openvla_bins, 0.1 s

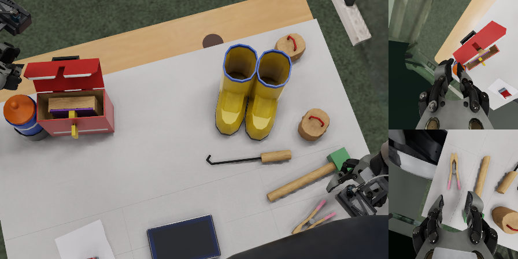R 296 138 991, -45 56 70, -61 -76 21, 52. L -318 -113 873, 14 -21 97, 82 58 1, 7. Camera 1048, 0 -27 -96

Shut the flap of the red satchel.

128 128 128 128 128 128 110 133 122 128 126 133 111 0
